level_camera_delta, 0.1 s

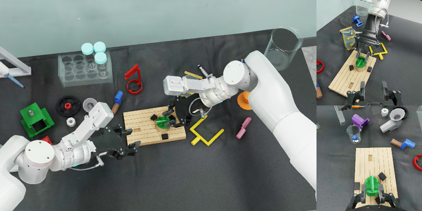R 30 1011 457, -70 71 -11, -16 0 99, 25. L -71 940 367, 75 52 42, 53 -8 -84, 34. Camera 1083, 0 90 44, 100 0 0

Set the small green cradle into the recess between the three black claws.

R498508498500500499475 L485492493495485506499
